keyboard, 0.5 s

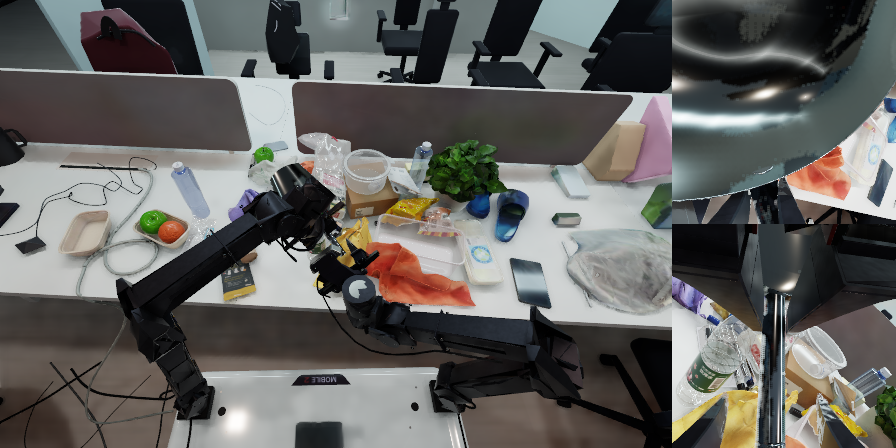R 19 603 409, -25 12 96, 75 -61 27, 55. L -19 576 449, 29 80 53, 78 -52 36, 17. Camera 840, 1 78 63, 100 -2 0

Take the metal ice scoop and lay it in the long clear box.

R> w2 x1 L> x17
